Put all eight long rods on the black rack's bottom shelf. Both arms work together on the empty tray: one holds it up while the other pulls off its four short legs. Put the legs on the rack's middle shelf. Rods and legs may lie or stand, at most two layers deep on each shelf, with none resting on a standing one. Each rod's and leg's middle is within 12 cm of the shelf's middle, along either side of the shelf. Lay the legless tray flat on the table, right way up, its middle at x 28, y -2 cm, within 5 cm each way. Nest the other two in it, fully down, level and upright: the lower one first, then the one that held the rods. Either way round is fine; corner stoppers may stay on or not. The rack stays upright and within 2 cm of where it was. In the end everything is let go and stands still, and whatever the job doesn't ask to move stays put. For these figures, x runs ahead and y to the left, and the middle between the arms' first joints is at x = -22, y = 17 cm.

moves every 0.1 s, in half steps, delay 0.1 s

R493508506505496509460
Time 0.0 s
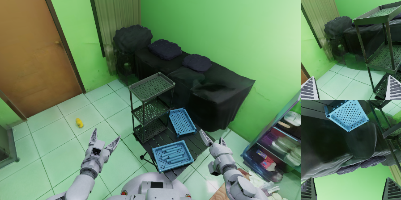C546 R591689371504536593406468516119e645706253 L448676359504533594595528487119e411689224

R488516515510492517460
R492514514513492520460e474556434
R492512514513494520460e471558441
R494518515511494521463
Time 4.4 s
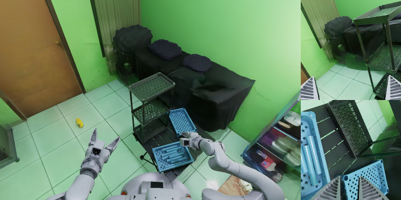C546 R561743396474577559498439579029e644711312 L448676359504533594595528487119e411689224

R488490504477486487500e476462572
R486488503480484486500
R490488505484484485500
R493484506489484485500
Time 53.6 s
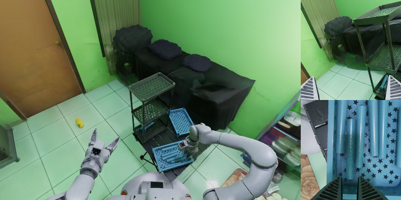C546 R574777378500600501466499594026e629663322 L448676359504533594595528487119e411689224

R501534496
R501536496
R500534496
R500534496
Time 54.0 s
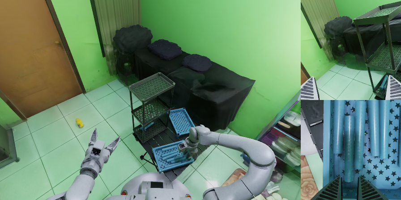C546 R574782378499600501467499594026e629665323 L448676359504533594595528487119e411689224

R501536496
R502534494
R502528494e504522512
R500524496e505522510
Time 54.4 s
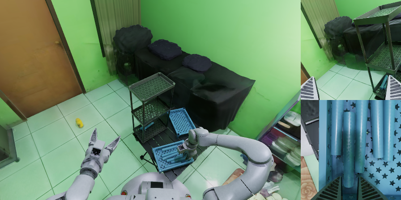C546 R574788378500600501467499594026e629667325 L448676359504533594595528487119e411689224

R495514496
R497506497
R497502501500500500482
R496500500500500500482
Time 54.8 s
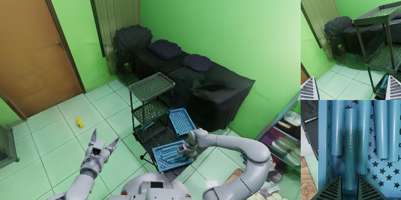C546 R575790377500600500467500594017e630669326 L448676359504533594595528487119e411689224

R496500500500500500493
R496502499500500500494
R496490499500500500494
R496478499499500502494
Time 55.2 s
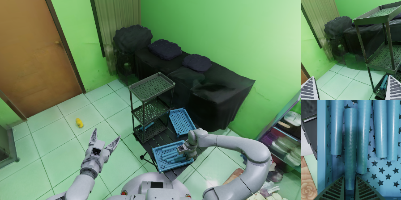C546 R575790377500600501467499595016e630669326 L448676359504533594595528487119e411689224

R496472499
R494470500
R492468499
R492466499
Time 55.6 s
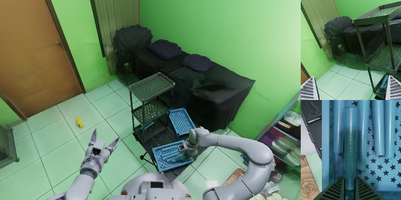C546 R575785377500600500468500595016e630667324 L448676359504533594595528487119e411689224

R493466502
R492466503
R492464503
R493464502
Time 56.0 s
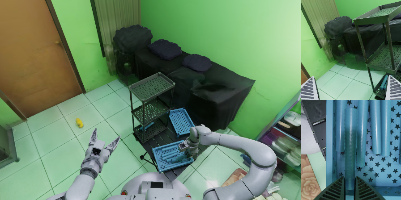C546 R575779377500600500468500595016e631665322 L448676359504533594595528487119e411689224

R493474502
R491486501
R491494501
R494496500
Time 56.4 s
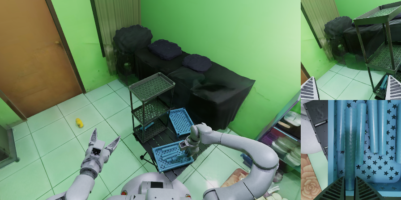C546 R575776377500600501468499595016e631664321 L448676359504533594595528487119e411689224

R494498500
R494498500
R494498500
R494498500
R494498500
R494498500
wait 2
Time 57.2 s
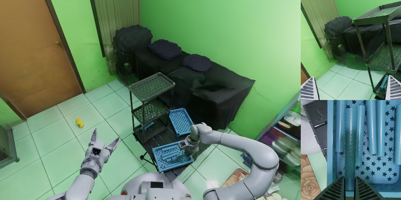C546 R574776378499600501467499595016e631664321 L448676359504533594595528487119e411689224

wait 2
R491502507504496501490
R484500518509494504490
R482500523512494507490
R482500525514494508490
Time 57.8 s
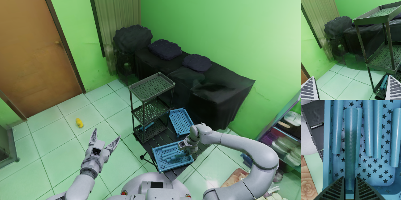C546 R571776380497600505465494593016e631665320 L448676359504533594595528487119e411689224

R482500525514494508490
R482500523512494507490
R482498525513494505490
R482500523515494506490
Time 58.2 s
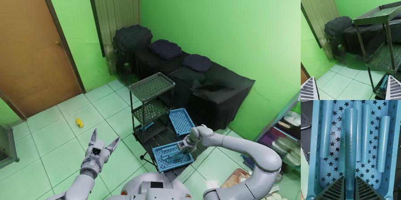C546 R567776385492599514462484591016e634667318 L448676359504533594595528487119e411689224

R484500524514494508490e515522489
R484498524512496507490
R480500524512496507490
R480502522512494507490
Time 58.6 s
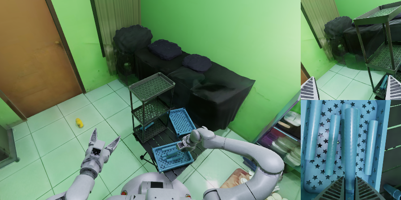C546 R564775389487597522460475588016e635670317 L448676359504533594595528487119e411689224

R483502521512494507490
R481504521512494507490
R481502521512494507490
R481504521512494507490e514530491
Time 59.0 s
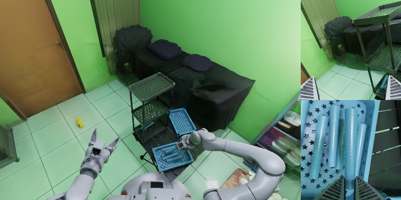C546 R560775395481593531457464583016e638673315 L448676359504533594595528487119e411689224

R481504521512494507490e514532492
R479504520512494507490
R479502520512494507490
R480504518512494507490
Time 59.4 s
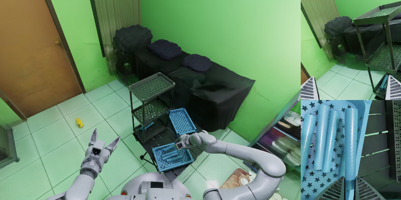C546 R556775400475589538456455577016e639678314 L448676359504533594595528487119e411689224

R481504521512494507490
R479504520512494507490
R480504518512496509490
R481506516510496508490e509532495
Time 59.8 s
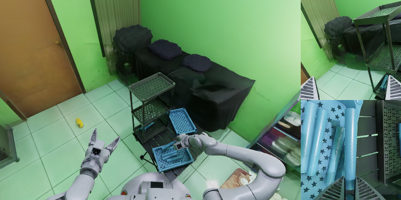C546 R552775404470585544455447572016e641680313 L448676359504533594595528487119e411689224

R482504519510494506490
R479504520510494506490
R479504522510494506490
R480504522510496506490
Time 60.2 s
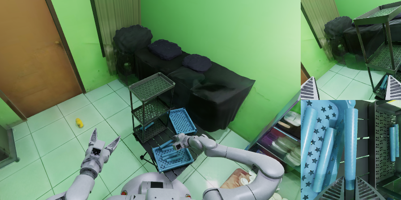C546 R548775409464579550455439565016e642685313 L448676359504533594595528487119e411689224

R483504521510496506490
R483504521509496504490
R483506521507496503490
R482506523507496503490
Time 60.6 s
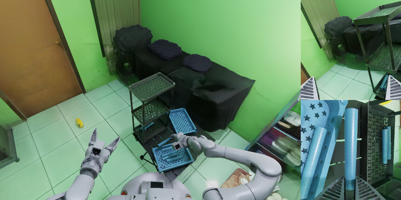C546 R545776412460575553456434560016e641687315 L448676359504533594595528487119e411689224

R482506523505498504490
R480506522
R481510521502498501490
R483512521e490510526
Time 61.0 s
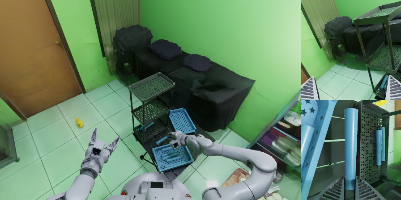C546 R540776418458572555456430557016e639687320 L448676359504533594595528487119e411689224

R483512521e490512526
R488516519
R489514522
R486510525
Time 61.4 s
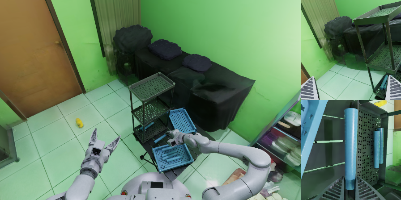C546 R537777421457572555456430557016e637688325 L448676359504533594595528487119e411689224

R486510525
R488512525
R488510525
R486510525
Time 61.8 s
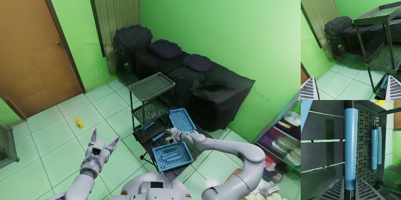C546 R534779426457572555456430557016e634688330 L448676359504533594595528487119e411689224

R484510524e487514523
R485510522502500501490e487516521
R489516522
R486510525
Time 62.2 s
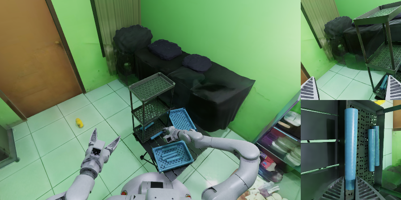C546 R530780431457571555456430556016e630690335 L448676359504533594595528487119e411689224

R483508526
R484510524
R480510522
R479510522
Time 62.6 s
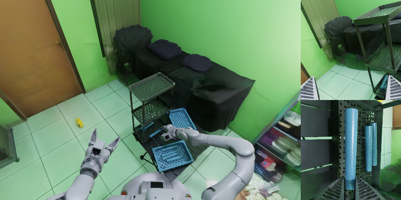C546 R527781436457571556456430556016e627691339 L448676359504533594595528487119e411689224

R480508522
R482508519e485520516
R481508521e485522516
R487516521
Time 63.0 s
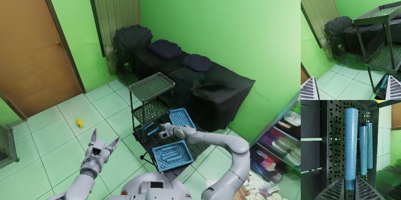C546 R523782440456571555457430556016e623692343 L448676359504533594595528487119e411689224

R487514523
R481510521
R481510521
R481510521
